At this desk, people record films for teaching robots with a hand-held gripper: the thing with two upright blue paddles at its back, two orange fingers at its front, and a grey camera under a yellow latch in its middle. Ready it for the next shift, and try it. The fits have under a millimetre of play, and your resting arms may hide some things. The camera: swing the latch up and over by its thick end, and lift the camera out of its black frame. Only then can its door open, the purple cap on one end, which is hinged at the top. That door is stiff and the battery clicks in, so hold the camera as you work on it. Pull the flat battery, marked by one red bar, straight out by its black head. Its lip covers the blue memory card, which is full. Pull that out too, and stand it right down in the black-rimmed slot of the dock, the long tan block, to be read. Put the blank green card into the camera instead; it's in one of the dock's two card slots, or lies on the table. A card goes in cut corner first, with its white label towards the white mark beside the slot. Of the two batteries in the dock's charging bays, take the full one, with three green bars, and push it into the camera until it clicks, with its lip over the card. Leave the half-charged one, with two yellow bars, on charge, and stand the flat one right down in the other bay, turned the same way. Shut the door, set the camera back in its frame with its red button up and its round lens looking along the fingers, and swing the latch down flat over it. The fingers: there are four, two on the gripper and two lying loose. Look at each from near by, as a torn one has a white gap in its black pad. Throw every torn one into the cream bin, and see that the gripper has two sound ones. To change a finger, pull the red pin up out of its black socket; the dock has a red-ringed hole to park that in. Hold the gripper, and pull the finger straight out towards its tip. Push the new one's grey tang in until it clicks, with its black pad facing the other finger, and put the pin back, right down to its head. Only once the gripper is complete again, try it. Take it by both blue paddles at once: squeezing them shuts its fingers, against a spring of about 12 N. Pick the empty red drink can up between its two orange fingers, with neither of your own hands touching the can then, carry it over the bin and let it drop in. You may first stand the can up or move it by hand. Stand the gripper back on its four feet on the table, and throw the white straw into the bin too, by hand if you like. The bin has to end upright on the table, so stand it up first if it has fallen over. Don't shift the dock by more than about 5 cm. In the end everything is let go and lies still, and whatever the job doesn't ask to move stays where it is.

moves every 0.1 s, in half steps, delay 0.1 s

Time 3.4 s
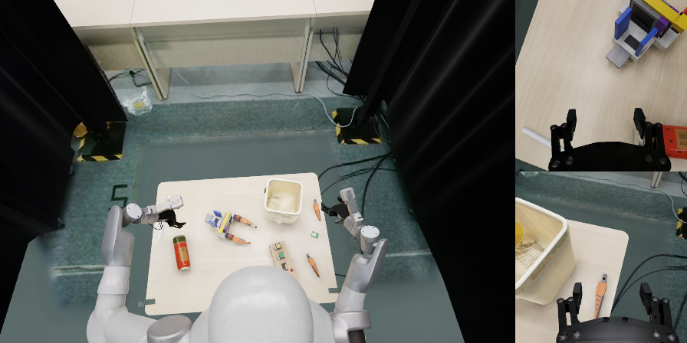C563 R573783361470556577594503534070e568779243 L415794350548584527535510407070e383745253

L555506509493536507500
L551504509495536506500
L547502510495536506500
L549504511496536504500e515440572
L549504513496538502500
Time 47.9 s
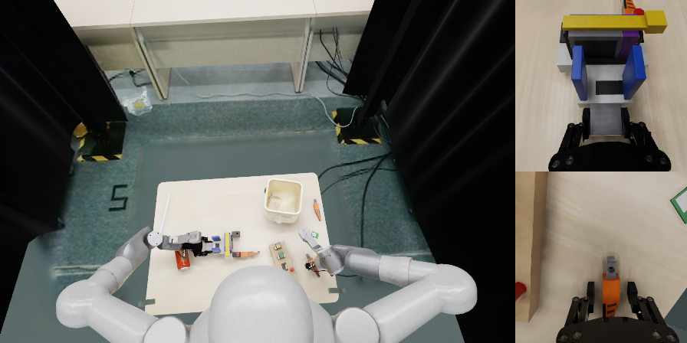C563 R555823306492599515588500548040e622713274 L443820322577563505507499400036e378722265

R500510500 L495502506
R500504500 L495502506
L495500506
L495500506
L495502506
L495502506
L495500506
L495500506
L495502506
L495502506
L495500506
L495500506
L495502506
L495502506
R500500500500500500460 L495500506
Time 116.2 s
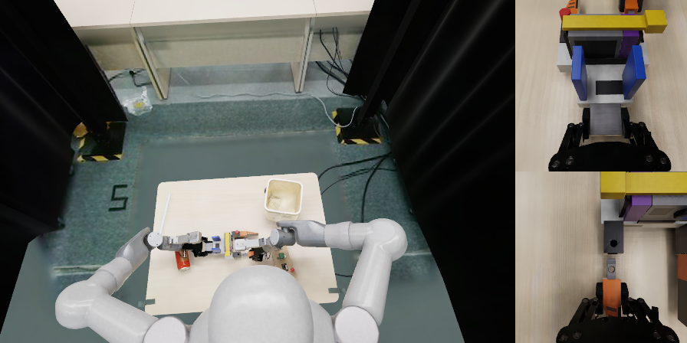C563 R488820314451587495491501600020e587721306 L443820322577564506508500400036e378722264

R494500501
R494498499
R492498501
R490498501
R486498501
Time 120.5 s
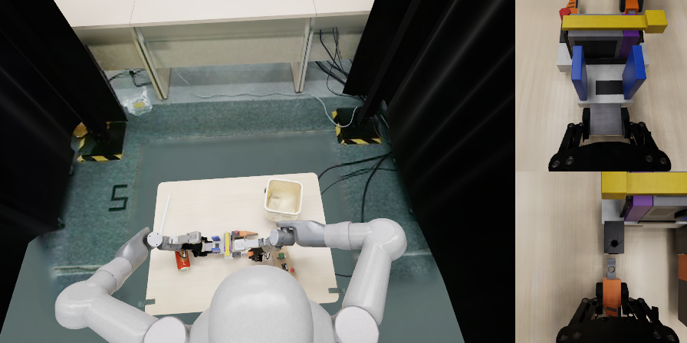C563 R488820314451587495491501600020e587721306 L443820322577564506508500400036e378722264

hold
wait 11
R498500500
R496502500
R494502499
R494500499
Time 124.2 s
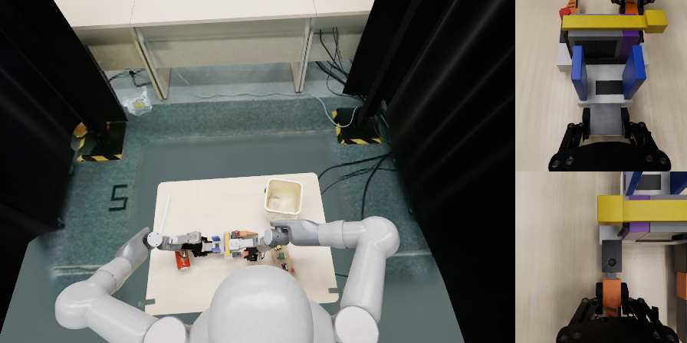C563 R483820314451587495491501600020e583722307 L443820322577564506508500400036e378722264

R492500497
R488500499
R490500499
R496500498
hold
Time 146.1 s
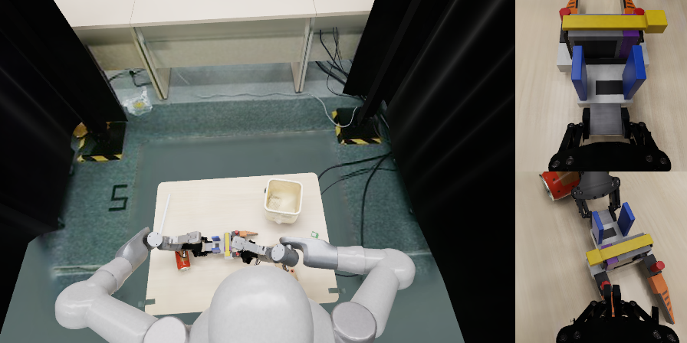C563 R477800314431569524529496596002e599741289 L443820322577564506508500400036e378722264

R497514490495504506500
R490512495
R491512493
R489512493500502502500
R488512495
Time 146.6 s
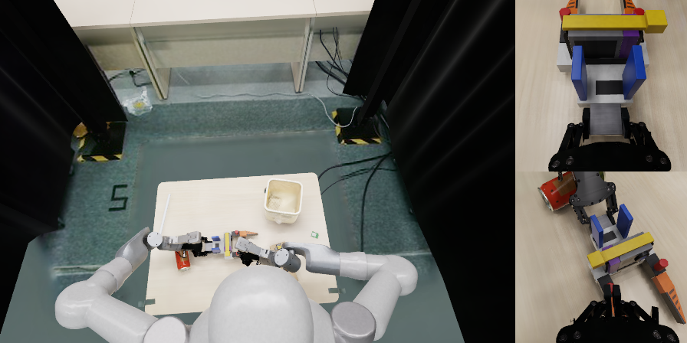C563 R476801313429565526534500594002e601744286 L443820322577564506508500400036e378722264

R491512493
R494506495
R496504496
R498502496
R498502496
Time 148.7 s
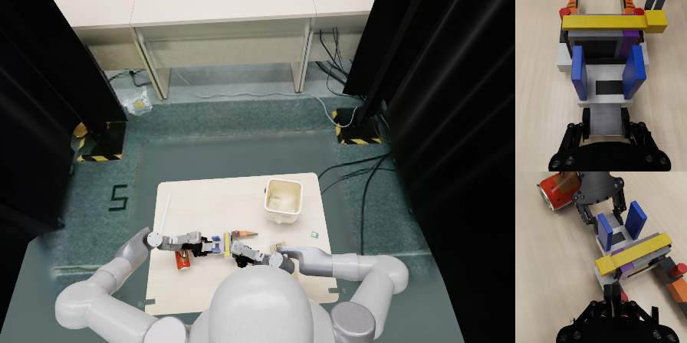C563 R471808311429565526535500594002e596749287 L443820322577564506508500400036e378722264

R468508497
R478484498
R492468501
R497450510
R499442516
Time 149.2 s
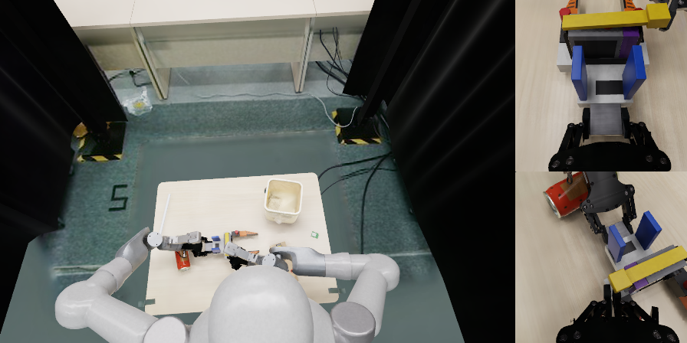C563 R466807310429566525534501594002e591751288 L443820322577564506508500400036e378722264

R499432530
R498424542
R497426558
R494432566
R493448574
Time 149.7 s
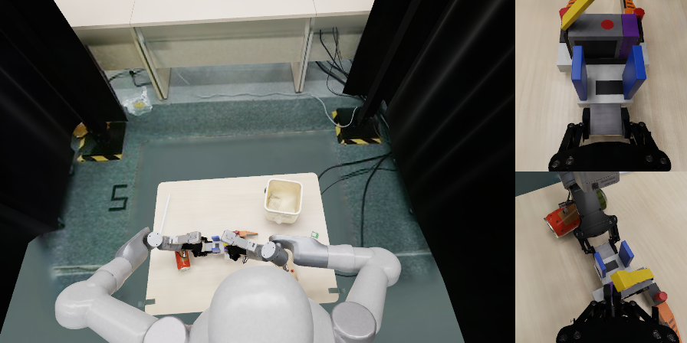C563 R465791317429566525534502594002e591746293 L443820322577564506508500400036e378722264

R493460578
R497476558
R497484558
R496490566
R497494574
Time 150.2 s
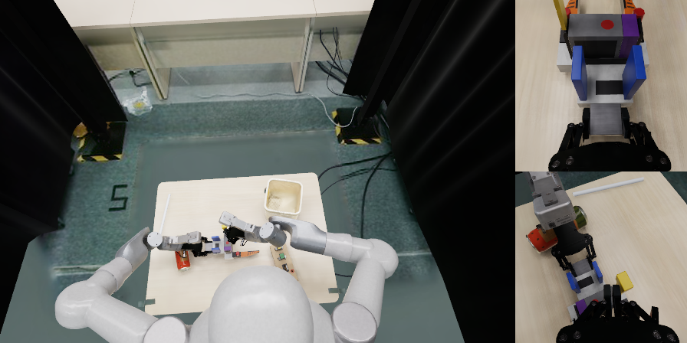C563 R464785332428565524534502594002e588741298 L443820322577564506508500400036e378722264

R496498564
R498500540
R513496509
R523492490
R525494488
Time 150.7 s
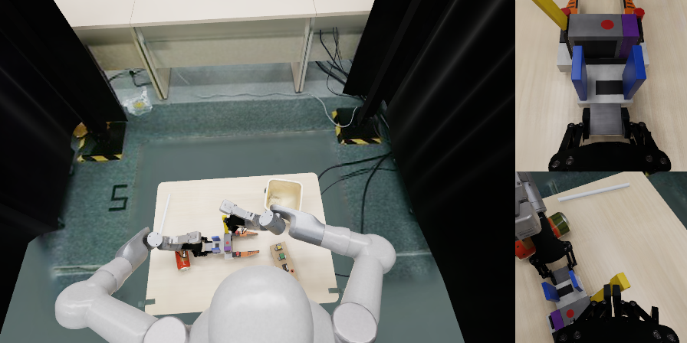C563 R464784341428565525534501594002e587738300 L443820322577564506508500400036e378722264

R521496490
R514496495
R512496499
R512496497
R514498497
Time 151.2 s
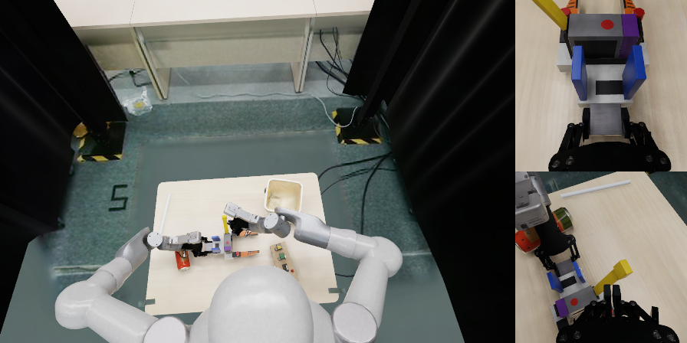C563 R468783338428565525534501594002e591737298 L443820322577564506508500400036e378722264

R514498497
R514496497
R512496497
R508498499
R504498502
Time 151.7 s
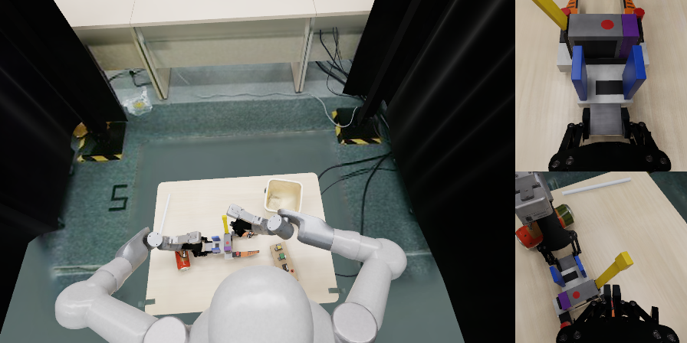C563 R470783337428565525534501594002e594737297 L443820322577564506508500400036e378722264

R502498502
R502498504
R502498504
R502500504
R502500502
R502498502
R502498502
R502498504
R502498504
R502498504
R502498504
R524494496500496498500 L502500502500500500519
R547488486499490494500 L502500502500500500519
R566484486501486490540 L504500502500500500516
R570482482501484490540 L505492509
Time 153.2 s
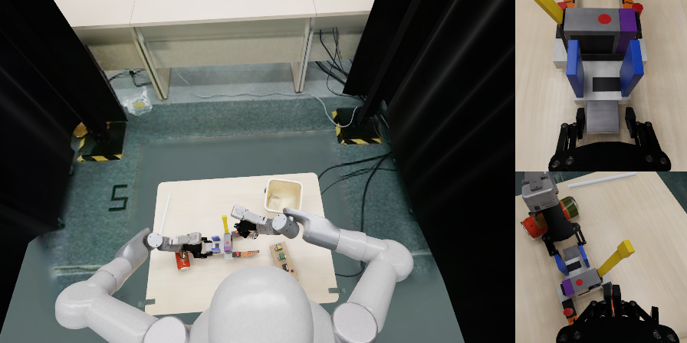C563 R476781334429567521529501596008e598733295 L442822321576564505508499400051e378722264

R572484483501486490532 L505494509
R570484484501486490512 L505494509
R570482482501484490500 L505492509
R572482485501486490500 L505492509
R570482482501484490500 L497476508
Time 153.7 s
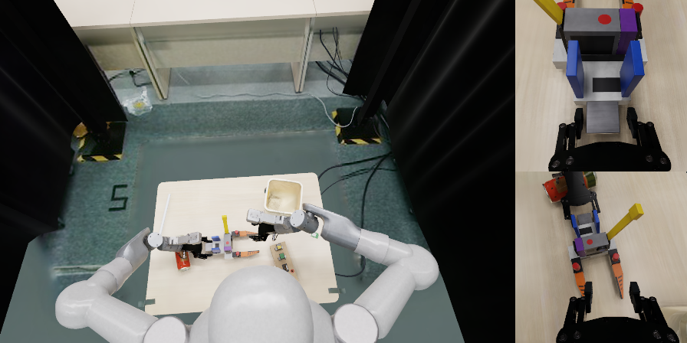C563 R493777328432573510514500599045e609723289 L443822321576565505508499400053e378722264

R570482482501482490500 L491460507
R566480484501482490500 L485452511
R551484489501484490500 L489438511508506503500
R537488491501484492500 L493424511513514509500
R526492496501488494500 L499428516513512507500
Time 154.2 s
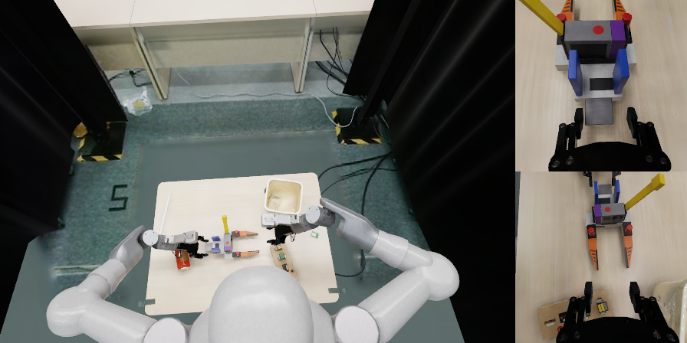C563 R508774323438579498497500600045e616715283 L440813320574567503504500400053e376718260

R516496503 L504430516515518509500
R506498503 L509430511519526514500
L517432516521528514500e497488492
L519446514519528514500e500492502
L523464512515530513500
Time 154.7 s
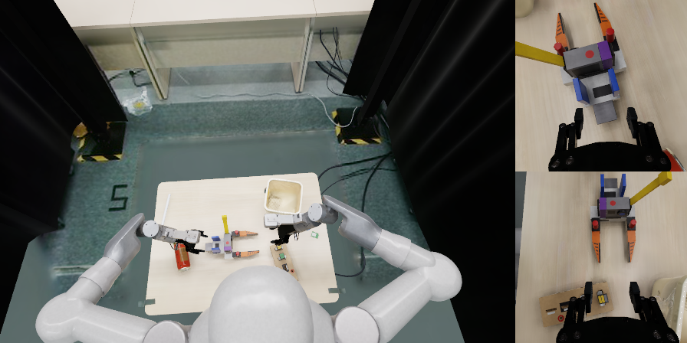C563 R511773323440580496494500600045e617713282 L440799321565576497483511402053e374712257

L527476513515532513500
L531482513515534511500
L531486511513536511500
L531488511513534513500
L531490513513534513500
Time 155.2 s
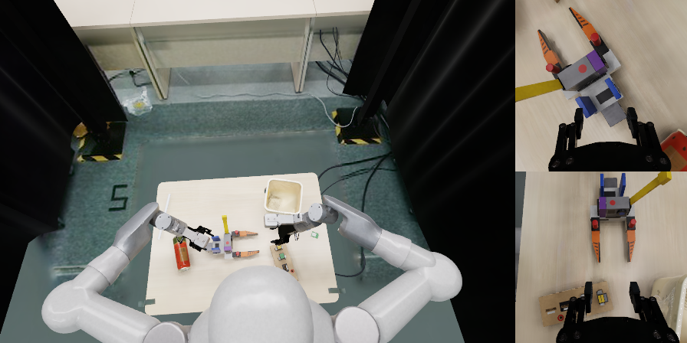C563 R511773323440580496494500600045e617713282 L445796322552585488453517413053e377711264

L533490511511534513500
L533490511511534513500
L531490513511536511500
L531492511511536511500
L529494511509536511500
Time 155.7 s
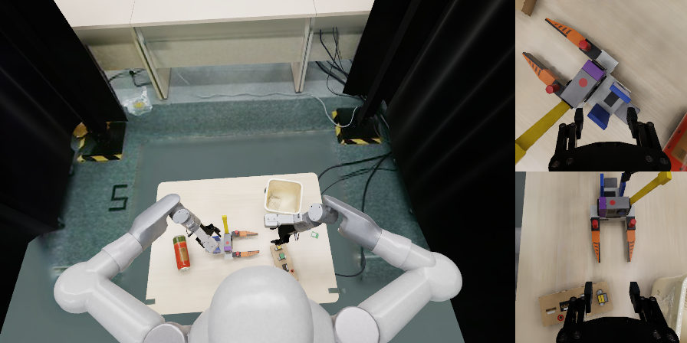C563 R511773323440580496494500600045e617713282 L451796323535592482427515433053e383708275

L531494509505536511500e541474550
L531496511503536510500e547470553
L527496511503538510500
L525498510503538510500
L527500509501536510500
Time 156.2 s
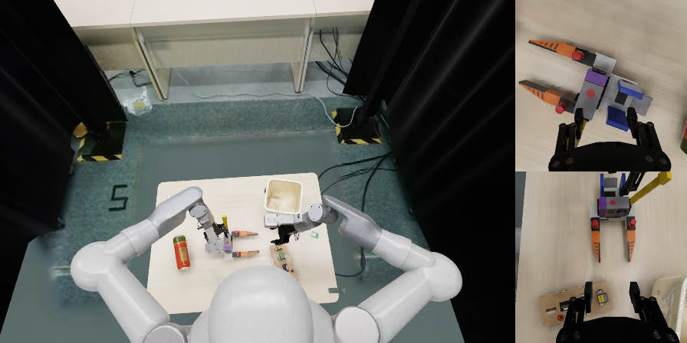C563 R511773323440580496494500600045e617713282 L456797325519595476408508461053e394704287

L529502509499536510500e564468546
L529504507499536508500e566464542
L517496510503522506500
L512502503502510502500
L508506499500506500500e523478510
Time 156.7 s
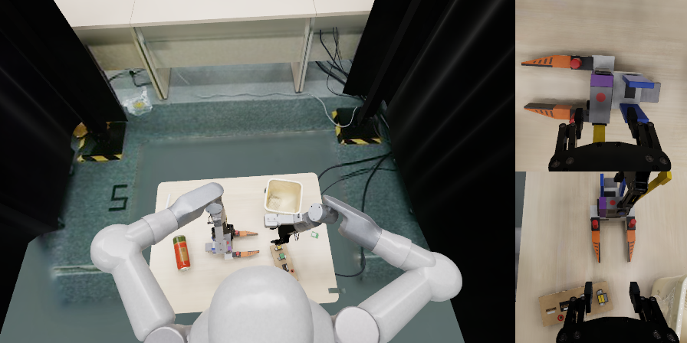C563 R511773323440580496494500600045e617713282 L461798326505596473401501485053e406700296

L508510497500506500500e527476511
L504504502502508502500
L506506501500506502500
L510508499500506500500
L508506499
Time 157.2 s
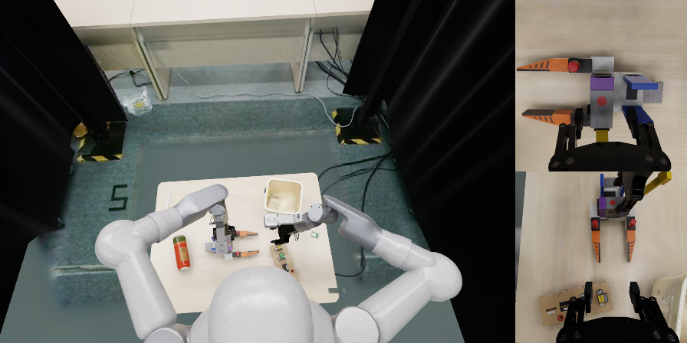C563 R511773323440580496494500600045e617713282 L462801326502596473401500490053e410697298

L506500499
L506496501e508490503
L506496501e508490503
L506494503
L506494501
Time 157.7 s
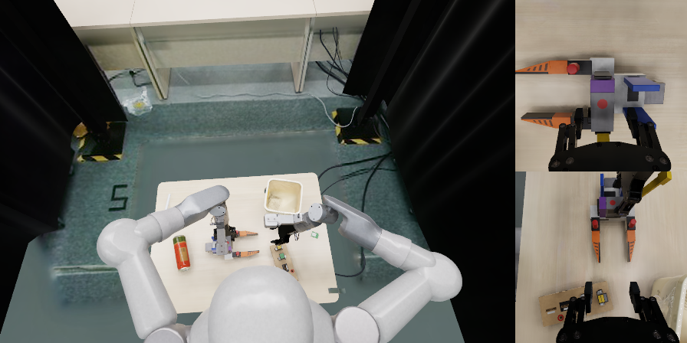C563 R511773323440580496494500600045e617713282 L462802325502596473400500491053e411697298

L506494501
L506496501
L506496501
L506496501
L506496501
L506496501
L506496501
L504496502
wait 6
L500516496
L501528492502500502500
L499524490
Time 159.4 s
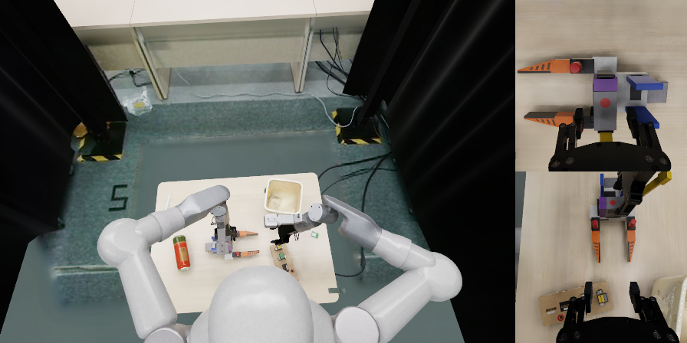C563 R511773323440580496494500600045e617713282 L463803326502597474400500491053e412697298

L499522488
L497524490
L497522490
L499514492
L499514494
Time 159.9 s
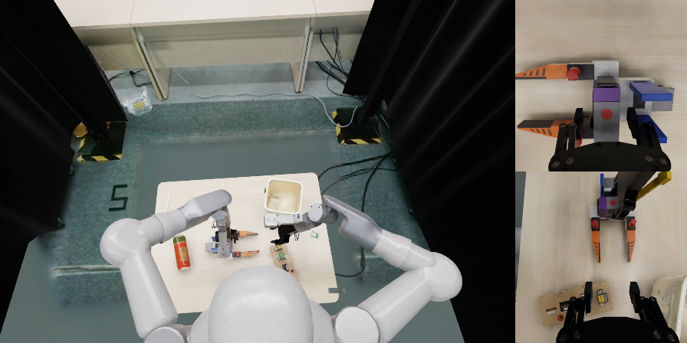C563 R511773323440580496494500600045e617713282 L463808324502597474400500491053e412700299

L497516494
L497516494e494518499
L497516494e492520499
L498514496
L498508498
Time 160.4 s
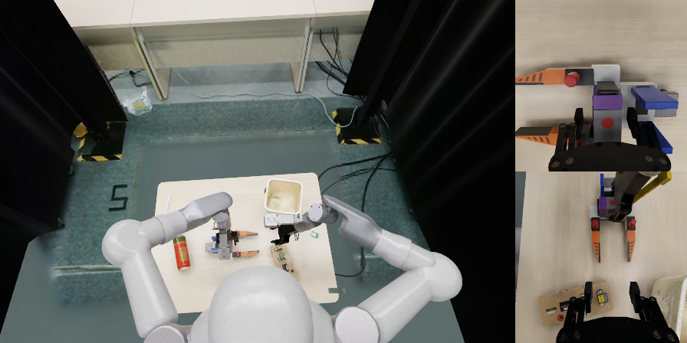C563 R511773323440580496494500600045e617713282 L463811323501597474400499492053e411703299

hold
hold
hold
R492512499 L498502500500498500460
R484524497 L498502500500498500460
R478532494 L498500500500500500460
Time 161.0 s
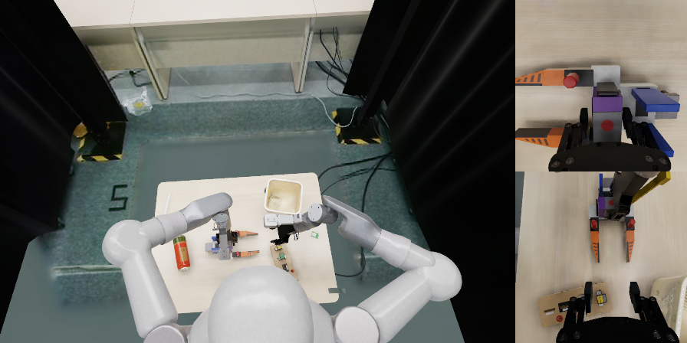C563 R510774323440580497494499600045e616714282 L463811323501597474400499491036e411703299

R478532496 L498500498500500500471
R486518497 L498500498500500500471
R494508497 L498500500500500500471
L498484500
L500466500
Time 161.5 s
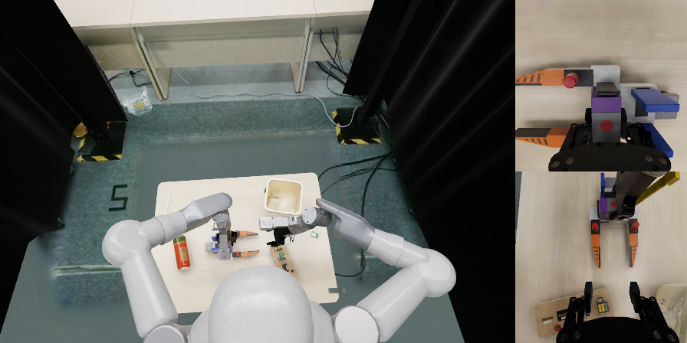C563 R507778322440580497494500600045e615716285 L463811323502597474400499491030e411703299

L500444500
L500430500
L500450502
L504462504493492489490
L504460498486484481490
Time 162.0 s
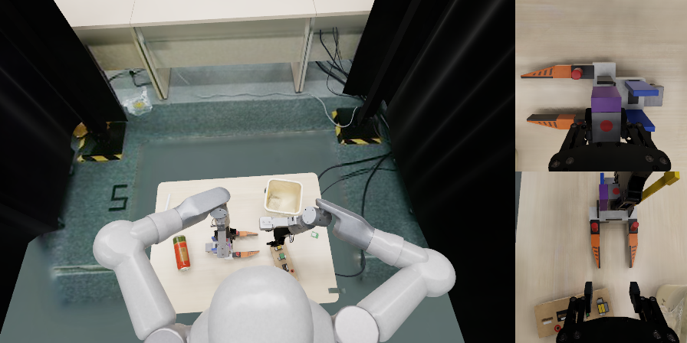C563 R507778322440580496494500600045e614716285 L464799322503596472400501490030e409696297

L501466506484480476490e477492486
L504478504482480474490e481502488
L498488504482478476490
L500490500480478474490
L500490498480478474490
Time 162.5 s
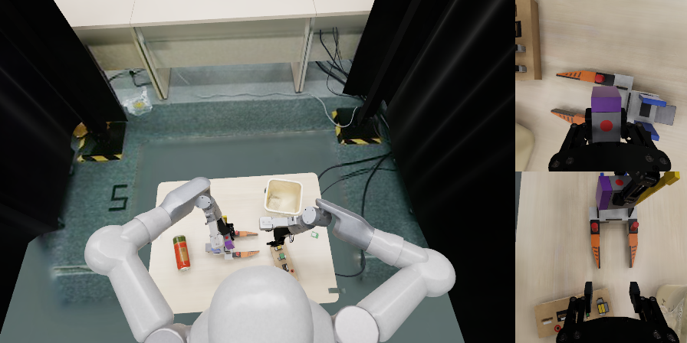C563 R507779322440580496494500600045e614716285 L466791323530587460406520472030e404697294

L500490500480478476490
L504492500480478476490
L506494499480476478490
L510496497478474480490
L514498497478474482490
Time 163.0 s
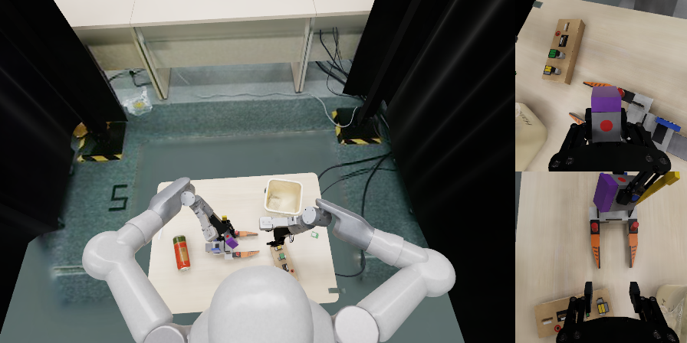C563 R507779322440580496494500600045e614716285 L469788323558569455421533449030e399704292

L518500496477474484490
L520500496477472484490
L520500496477472484490
L520500496477472484490
L523500494477474484490e480534482
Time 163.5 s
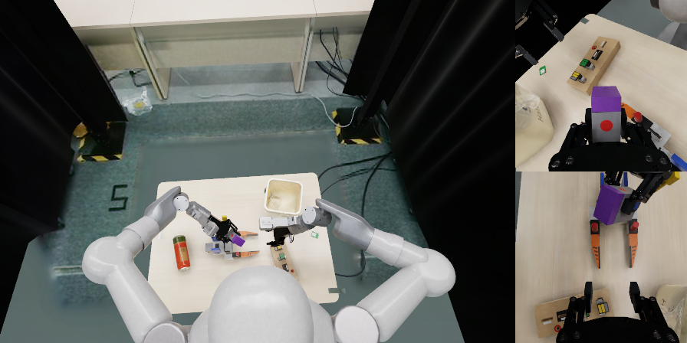C563 R507779322440580496494500600045e614716285 L475786323578549461442532425030e396710290

L523500494477474484490e480534480
L526496496478472482490
L525496494478472482490
L527498494478474482490
L529502495478474482490
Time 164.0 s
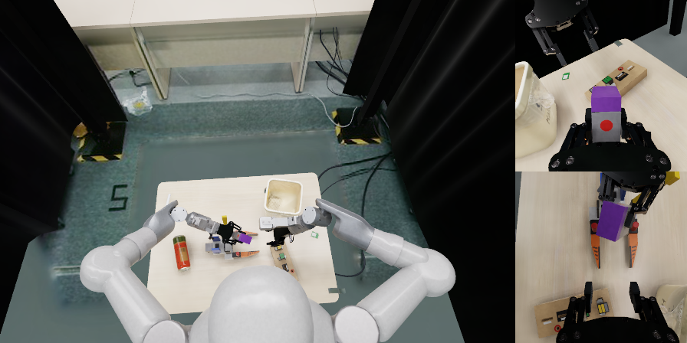C563 R507779322440580496494500600045e614716285 L482785323592529475468522408030e392717285

L535506495478474482490
L539508494480474480490
L523506492487486487490
L519506490491490491490e495526487
L524504500491484489490
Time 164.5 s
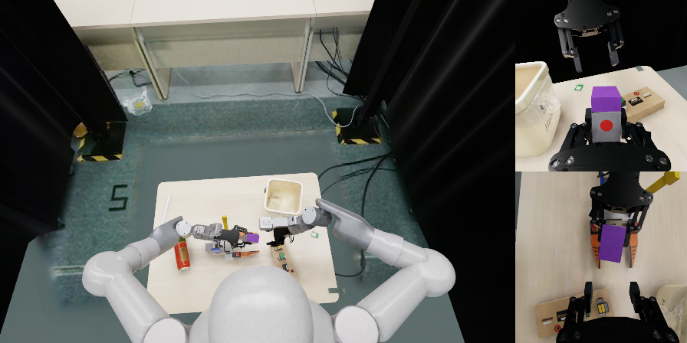C563 R507779322440580496494500600045e614716285 L490786323599513491489511401030e391724283

L523508494489486487490
L519508494491490489490
L513504495494496495490
L513500495496496496490
L514500497497494494490
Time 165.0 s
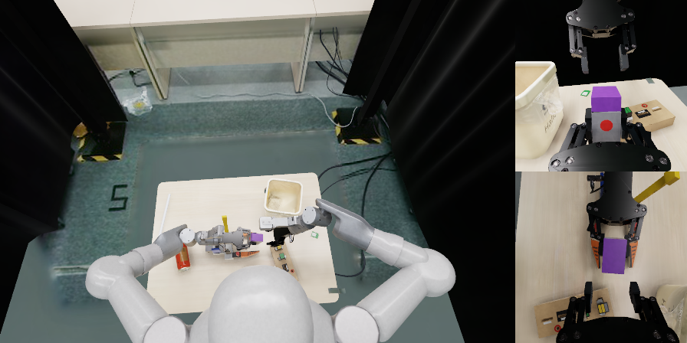C563 R507779322440580496494500600045e614716285 L494788323600505500500504400030e391729281

L514502495495494493490
L514502495495494493490
L516500496495494493490
L513500495496496496490
L506498497
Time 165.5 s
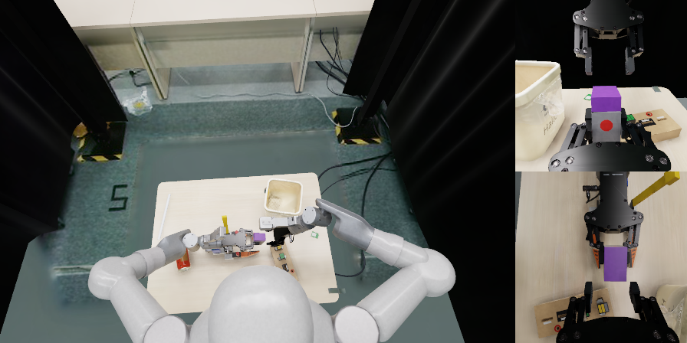C563 R507779322440580496494500600045e614716285 L496789323600501506506500400030e392731281

L504498496
L502498496
L502498496
L502498496
L502498496
L502498498
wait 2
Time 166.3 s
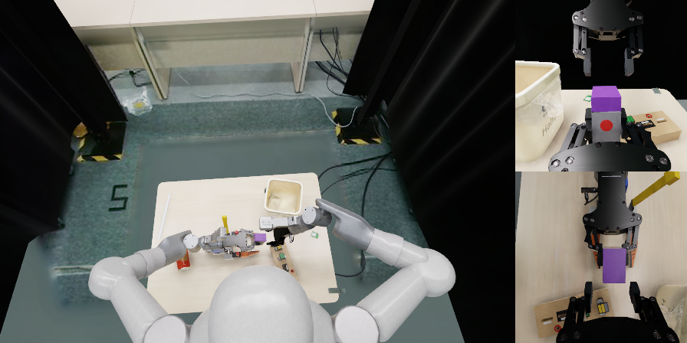C563 R507779322440580496494500600045e614716285 L497788323600500506506500400030e392731281

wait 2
R492510503
R483520506498500502500
R480526502
R480528500
R484520497
R490512497
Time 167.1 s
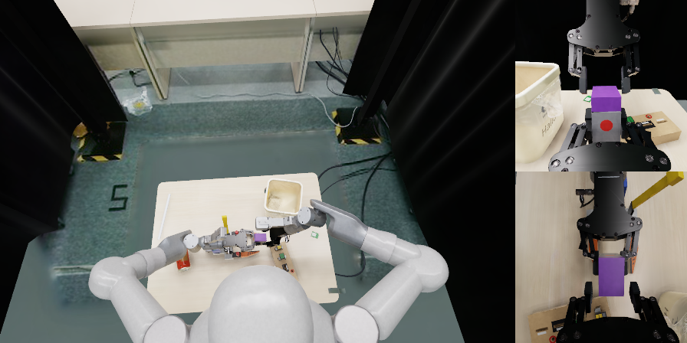C563 R503784323440580496494501600045e612718288 L497788323600500506506500400030e392731281

R496504500500500500478
R498500500500500500478
R500500500500500500485
R500500500500500500494
R500500500500500500494
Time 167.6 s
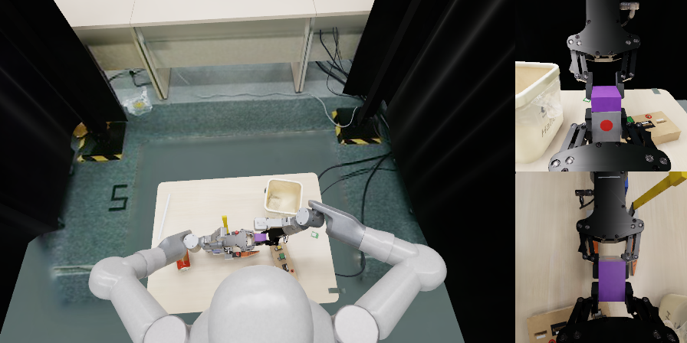C563 R502785323440580496494501600030e610719289 L497788322600500506506500400030e392731281

R500500500500500500494
R498492500501500490504
R498484500502500482500
R492474499503498472500
R486470499503498468500
R476468500503498466500
R468468499503496468500
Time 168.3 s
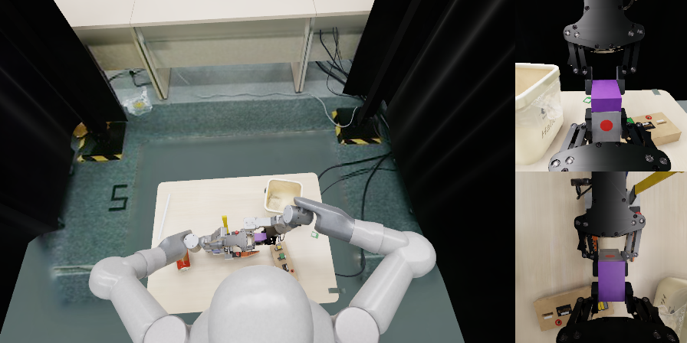C563 R502782323460592497496501600030e602714297 L497788323600500506506500400030e392731281

R464472497502494474490
R463474492502494480490e428442537 L502502496
R471480491501494492514e458456520 L507500495
R479484492502494502512 L509498495
R494494495500498502508 L506496497
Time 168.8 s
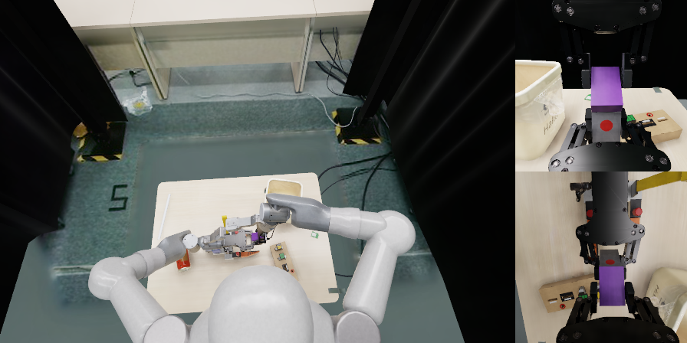C563 R497778323478598498495501600036e587704307 L496789323600501507507500400030e392731281

R500498500 L504498496
L504498496
L502498496
L502498496
R522506504
R542512504502500504500
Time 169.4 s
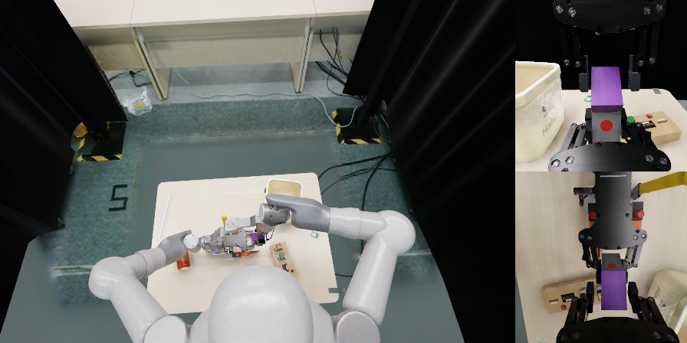C563 R497778322478597497494501600041e588704306 L497788323600500507507500400030e392731281

R554516503499502506500
R556518501499502506500e553478467
R534512501500500504473e528476481
R514500503502500500473
R500498500500500500482
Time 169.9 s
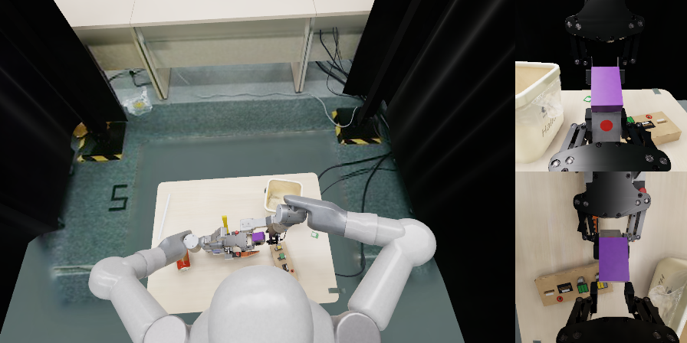C563 R507781323474596498494501600025e598701301 L497788323600500506506500400030e392731281

hold
hold
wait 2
R486492499
R472484499
R458476500
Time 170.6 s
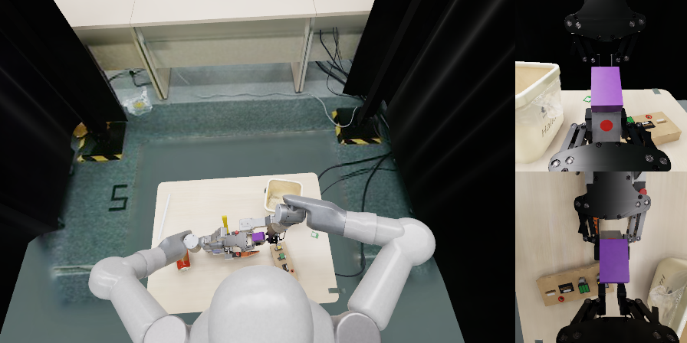C563 R506780323474597497495502600014e596701302 L497788322600500506506500400030e392731281

R456476500e462474519
R468484499e471468511
R476490502
R474492502
R472492499
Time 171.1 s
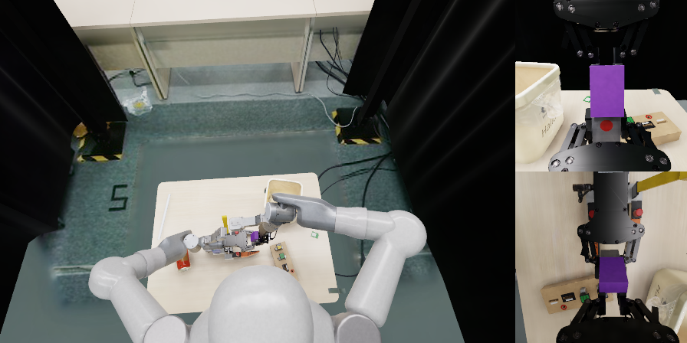C563 R498777323474597497495501600014e590697305 L497788322600500506506500400030e392731281

R476494500e475470506
R480496498e476462504
R488496503
R486498503
R484500500
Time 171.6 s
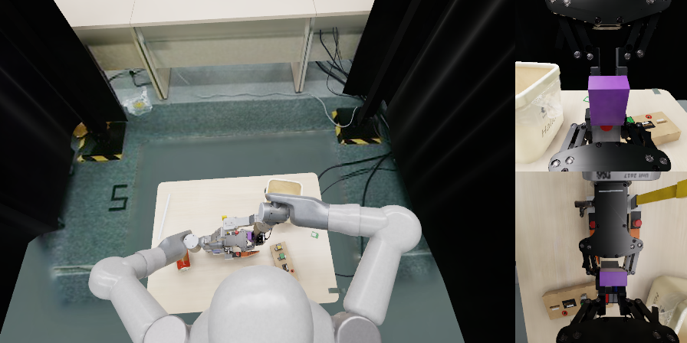C563 R493776322474596497494501600014e585692306 L497788322600500506506500400030e392731281

R484500500e478470502
R486500499e478462498
R496498504
hold
hold
